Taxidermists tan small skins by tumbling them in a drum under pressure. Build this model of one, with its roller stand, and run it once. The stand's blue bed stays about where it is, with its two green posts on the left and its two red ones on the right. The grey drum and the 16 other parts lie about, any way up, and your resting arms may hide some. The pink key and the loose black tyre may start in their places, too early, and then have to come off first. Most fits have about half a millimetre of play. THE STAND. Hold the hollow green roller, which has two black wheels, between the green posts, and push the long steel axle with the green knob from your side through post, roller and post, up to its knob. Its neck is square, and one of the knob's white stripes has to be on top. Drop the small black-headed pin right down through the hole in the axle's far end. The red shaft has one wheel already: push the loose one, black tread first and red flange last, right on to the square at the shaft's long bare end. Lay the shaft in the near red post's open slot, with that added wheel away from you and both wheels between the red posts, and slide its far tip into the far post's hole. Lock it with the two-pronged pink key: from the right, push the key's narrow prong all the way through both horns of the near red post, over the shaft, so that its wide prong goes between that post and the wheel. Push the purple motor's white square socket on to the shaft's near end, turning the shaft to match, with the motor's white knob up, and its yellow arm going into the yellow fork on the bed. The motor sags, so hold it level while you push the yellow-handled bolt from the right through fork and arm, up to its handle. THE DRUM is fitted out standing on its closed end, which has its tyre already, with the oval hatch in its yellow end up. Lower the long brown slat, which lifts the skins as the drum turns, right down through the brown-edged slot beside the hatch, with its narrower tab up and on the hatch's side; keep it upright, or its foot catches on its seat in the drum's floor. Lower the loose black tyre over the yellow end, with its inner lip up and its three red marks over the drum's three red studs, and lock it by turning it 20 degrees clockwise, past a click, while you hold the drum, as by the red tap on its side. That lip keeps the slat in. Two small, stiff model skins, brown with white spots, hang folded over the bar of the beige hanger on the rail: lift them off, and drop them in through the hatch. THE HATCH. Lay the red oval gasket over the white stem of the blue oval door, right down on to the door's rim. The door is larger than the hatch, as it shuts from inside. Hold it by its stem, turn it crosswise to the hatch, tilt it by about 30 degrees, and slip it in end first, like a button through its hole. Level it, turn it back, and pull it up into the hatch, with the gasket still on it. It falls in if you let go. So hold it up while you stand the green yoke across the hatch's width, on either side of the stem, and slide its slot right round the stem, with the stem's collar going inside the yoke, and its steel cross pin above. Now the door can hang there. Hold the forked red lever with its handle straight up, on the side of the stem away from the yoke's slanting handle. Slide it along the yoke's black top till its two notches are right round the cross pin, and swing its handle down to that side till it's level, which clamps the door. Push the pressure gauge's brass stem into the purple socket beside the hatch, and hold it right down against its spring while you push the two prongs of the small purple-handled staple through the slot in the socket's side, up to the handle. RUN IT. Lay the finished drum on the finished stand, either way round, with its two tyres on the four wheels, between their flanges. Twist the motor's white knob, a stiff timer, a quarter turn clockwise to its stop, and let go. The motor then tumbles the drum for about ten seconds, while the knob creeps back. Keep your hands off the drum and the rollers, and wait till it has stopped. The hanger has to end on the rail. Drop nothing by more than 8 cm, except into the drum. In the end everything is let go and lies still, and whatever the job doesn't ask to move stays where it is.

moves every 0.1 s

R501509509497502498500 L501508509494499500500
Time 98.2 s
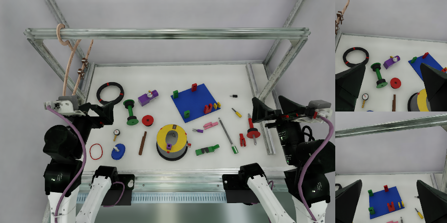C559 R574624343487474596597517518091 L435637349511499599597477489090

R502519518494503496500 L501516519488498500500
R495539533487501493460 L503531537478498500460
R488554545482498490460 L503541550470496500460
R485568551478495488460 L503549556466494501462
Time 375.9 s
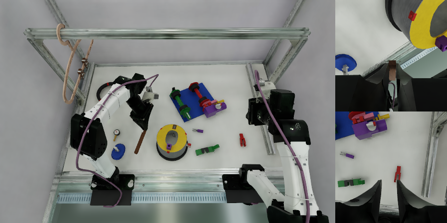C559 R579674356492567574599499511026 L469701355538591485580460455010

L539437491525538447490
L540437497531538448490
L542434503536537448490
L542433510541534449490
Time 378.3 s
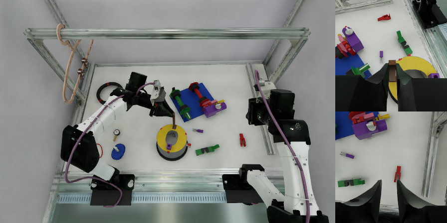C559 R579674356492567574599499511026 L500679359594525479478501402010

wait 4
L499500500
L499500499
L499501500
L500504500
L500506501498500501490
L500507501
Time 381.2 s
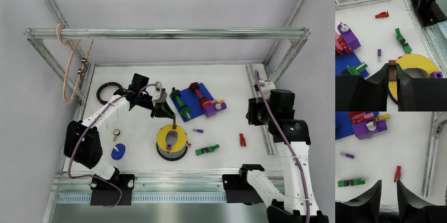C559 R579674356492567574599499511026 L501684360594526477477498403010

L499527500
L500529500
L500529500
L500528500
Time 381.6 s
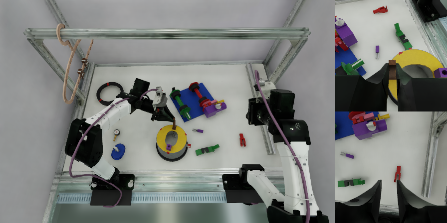C559 R579674356492567574599499511026 L501692360594526476476497403010

L500527501501499500490
L500526502
L501525502
L501522502
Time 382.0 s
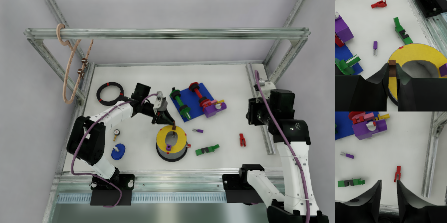C559 R579674356492567574599499511026 L501699359594526476476496403010

L501519502
L500515503
L500513503
L500511503
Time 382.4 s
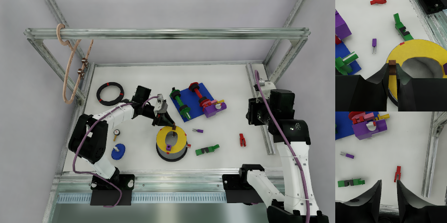C559 R579674356492567574599499511026 L501703359594526476476496403010

L501511502
L501512502
L501511502
L501509503503499499490
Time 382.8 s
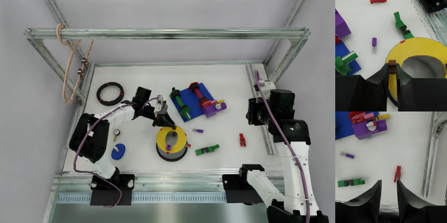C559 R579674356492567574599499511026 L501705359594525476476497403010

L500507503
L500506502
L500506502
L500506502
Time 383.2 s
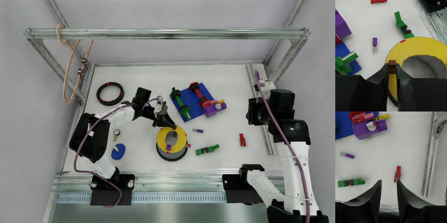C559 R579674356492567574599499511026 L501705359594525476476498403010

L500505502
L500503502
hold
hold
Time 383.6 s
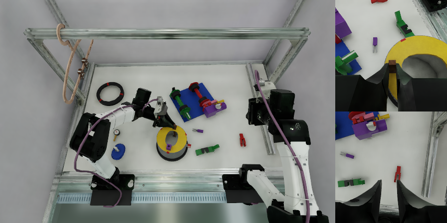C559 R579674356492567574599499511026 L501706360594525477476499403010

hold
hold
L499501501501499501518
L499501501501499501518
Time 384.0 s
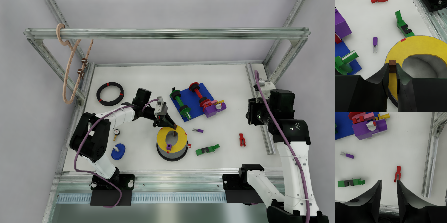C559 R579674356492567574599499511026 L501706360594525477477499403018

L499501501501499501516
hold
L500497499
L500497498
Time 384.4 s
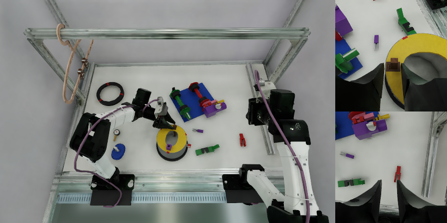C559 R579674356492567574599499511026 L501707360594526478478499402027

L500497498
L500497498
L500497499
L496494495497501500500
L491491492495502500500
L489487492495502500500
L488481495496503499500
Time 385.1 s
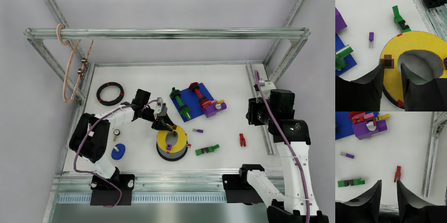C559 R579674356492567574599499511026 L499708358593528477478494403027

L488475499498502497511
L488472499498502497511
L484476498496500500508
L481478499493498504500
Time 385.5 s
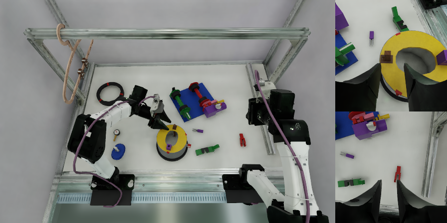C559 R579674356492567574599499511026 L495703359593529477478492403037

L470484501486489513500
L459490502479481522500
L448496505473472531500
L441498509468465536500
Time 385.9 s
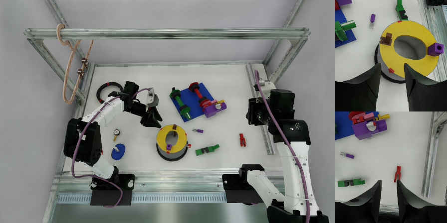C559 R579674356492567574599499511026 L484700361590542487498474403037

L442504517466459537500
L444509522465456537500
L447513527465452535500
L448514531466450533500
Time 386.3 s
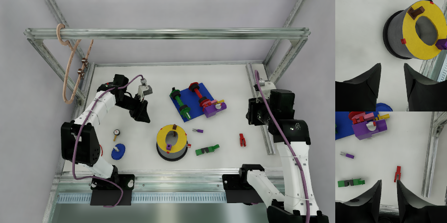C559 R579674356492567574599499511026 L469701368574567504545456422037

L448519534467446532500
L447521535469444531500
L446520536473441529500
L445518538477440528500
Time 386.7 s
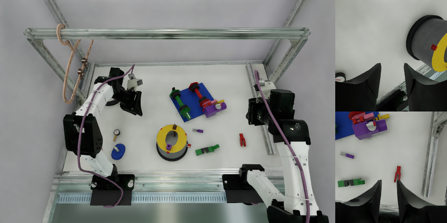C559 R579674356492567574599499511026 L455706378548587514585458468037

L443517540481438527500
L442517542485437527500
L440517542489435527500
L437516541492435527500
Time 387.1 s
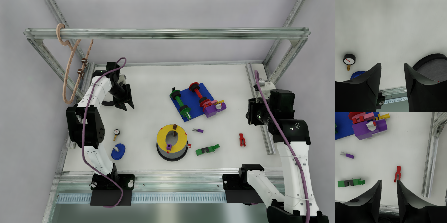C559 R579674356492567574599499511026 L441710390517597518594479525037

L433515541497434527500
L430513540500434528500
L427512538505435528500
L425510537508437528500
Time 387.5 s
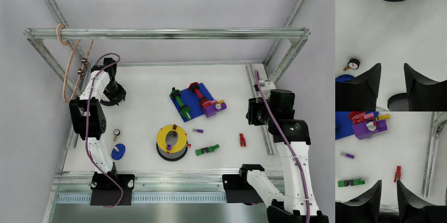C559 R579674356492567574599499511026 L424715402484597517567498574037

L429508532510443526500
L432506529511449524500
L444507524510461520500
L454508521509470516500
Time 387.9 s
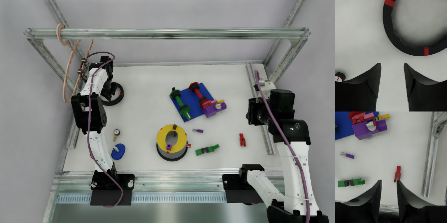C559 R579674356492567574599499511026 L409718411461591513529499596037

L466515511505481511500
L473521505501489508500
L479517502500493506500
L482514500499496506500
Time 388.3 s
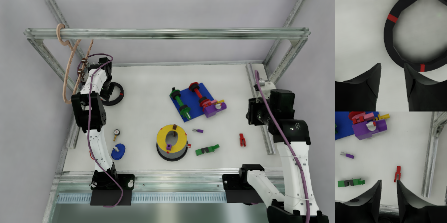C559 R579674356492567574599499511026 L405721412457590512519497598037

L485511499498496506500
L487509499498497506500
L487508499498497506500
L487508499498497506500
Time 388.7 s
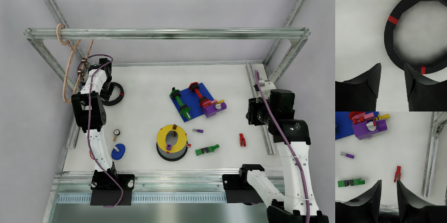C559 R579674356492567574599499511026 L404722412456589511519497598037

L488507499498497505500
L490504499499498504500
L494500500
L498497501
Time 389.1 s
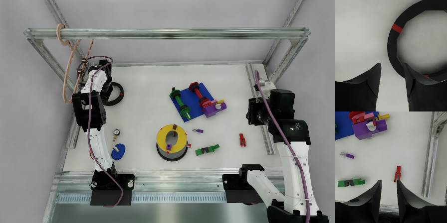C559 R579674356492567574599499511026 L401724412452587508517500599037

L500497500
L502498500
L502498500
L502498500
L502498500
L502498500
L502498500
L502498500
L502498500
L502498500
L502498500
L502498500
L502498500
L501498500
hold
L498507500
L496513501
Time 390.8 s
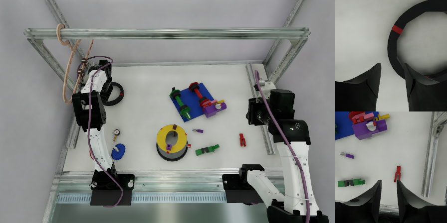C559 R579674356492567574599499511026 L401725412452587508516500599037

L495514501
L493514503
L492513504
L491514503
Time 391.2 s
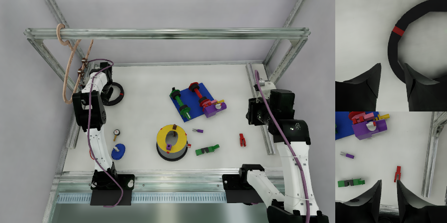C559 R579674356492567574599499511026 L401728412451587509516499599037

L492512503501500500500
L493513503
L494514502
L494515502
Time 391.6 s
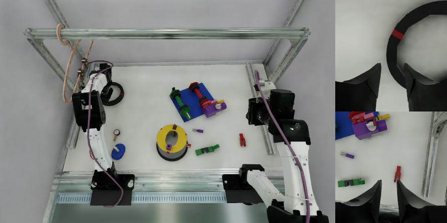C559 R579674356492567574599499511026 L400730412451587510516497599037

L493516501
L493515501
L494513500
L495512500
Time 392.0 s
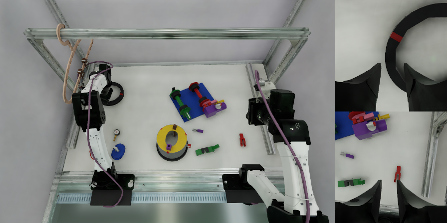C559 R579674356492567574599499511026 L399731413451586511516496599037

L495512499
L496512498497500499500
L496512498497500499500
L496512498497500499500
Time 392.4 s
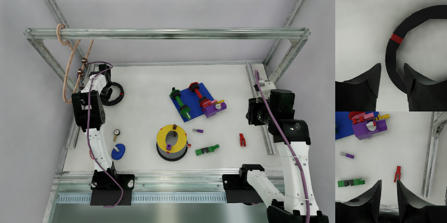C559 R579674356492567574599499511026 L398732413451587511516497599037

L498510499
L500506500
hold
L501497502
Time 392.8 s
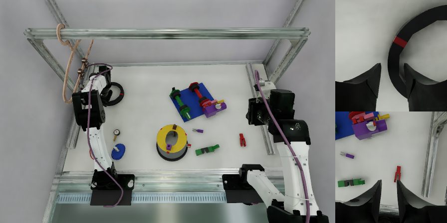C559 R579674356492567574599499511026 L398735412452587509516499599037

L501497502
L501497502
L500497502
L500497502
L500497502
L500497502
L500497502
L500497502
L500497502
L500498501
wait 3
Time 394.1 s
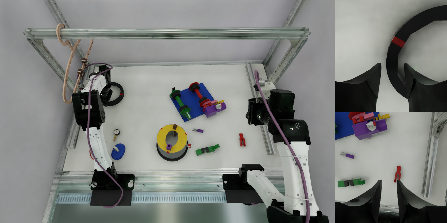C559 R579674356492567574599499511026 L398734413452587509516498599037

L501500500500500500469
L500500500500500500469
L500499500500500500478
L500500500500500500490
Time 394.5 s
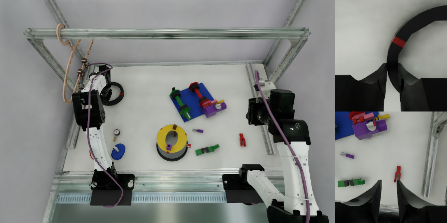C559 R579674356492567574599499511026 L398734412452587509516499599017

L500500500500500500490
L500500500500500500490
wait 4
L501489496498501500490
L502479492496501499490
R486502509504491502500 L518471492496508499490
R472504518508483503500 L535467494497514498490
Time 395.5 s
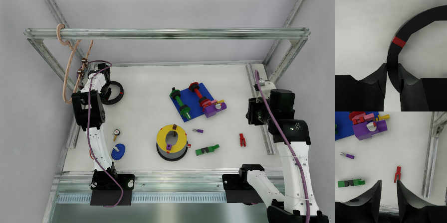C559 R578674357491566575599499513026 L399731412452588508518501598017

R448516521511469505500 L553464490497521497490
R429529520512458505500 L566458489498526497490
R416538508512451505500 L568456484498528497490
R412539498513448505500 L563460478496527497490
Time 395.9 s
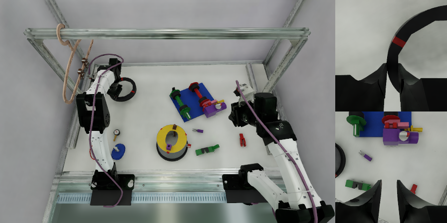C559 R560686361461561569588502547026 L418719412458589519541500591017

R413538483514447506500 L564464467494529497490
R417538472515448508500 L568465460493532497490
R427538462514451508500 L568465453493534498490
R436537455512454508500 L567462451494535498490
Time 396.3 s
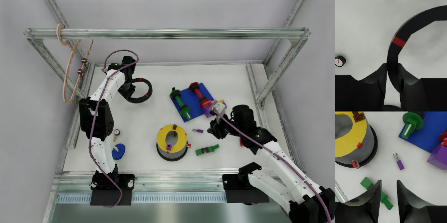C559 R537702352430555546555502583026 L439708404468590528567501574017

R450530459510463507500 L563464446495536498490
R462524463508470507500 L557468442494536499490
R473518478507481505500 L553472435494538499490
R479515488505488504500 L552473432495540499490
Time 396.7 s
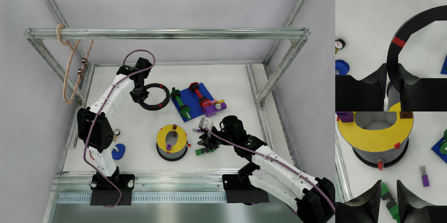C559 R527710342418549528532499595026 L460697389482592536590500545017

R484518492501492501500 L549477427497542499490
R488523491498494499500 L547480425498544498490
R493522491496496498500 L538492430499541498490
R497516492497497499500 L532503436500538498490
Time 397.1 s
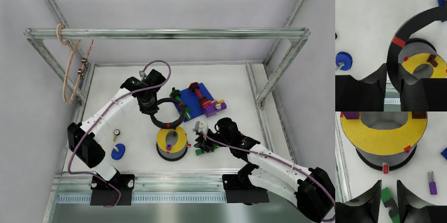C559 R523715341417550523527500596026 L475690367500592539600498503017

R499507495 L522514449500530499490
R499505496 L518517462502524498490
R500506494 L510519478501515498490
R500507494 L505521486500509499490
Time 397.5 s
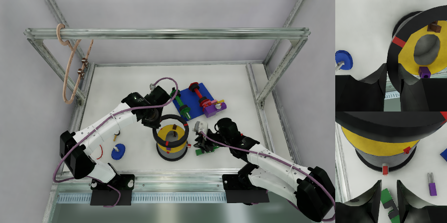C559 R523715341417550524527499596026 L478695354508593537598499480017

R500507494 L503514494500504499490
R500505495 L504509498501503498490
R499502496 L505504500502502498490
R498500497 L505503500502502497490
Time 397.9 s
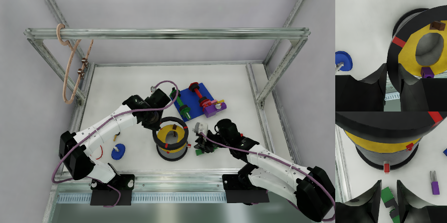C559 R523716340417550523526500596026 L478697354508593537598500479017

R498500498 L503502499
R499500498 L503502499
L502501499
L503501499
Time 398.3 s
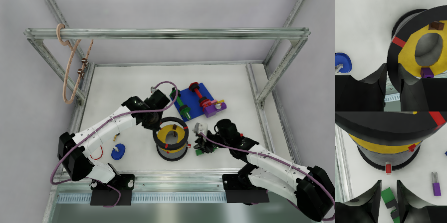C559 R523716340416550522525500597026 L479698353510592538598499478017

L502501499
hold
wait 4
R499502501 L500503500
R497505501 L501506500
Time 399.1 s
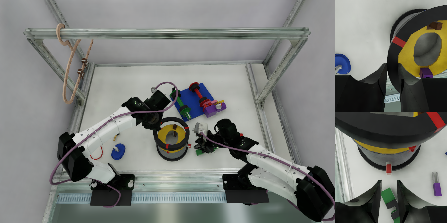C559 R523717339416550522525500597026 L479698353511592538597498477017

R495507502 L501509500
R493509502 L502510500
R493508504 L503510500
R493506506 L504510501
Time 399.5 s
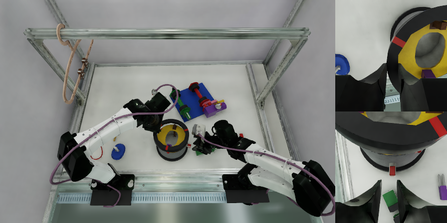C559 R521720338416551519523503597026 L479702353510592537597499477017

R494506508503502500500 L503506500502499501490
R494506508503503500500 L502503499503499501490
R494506508503503500500 L502501498504499502490
R494506508503503500500 L499501498504498503490
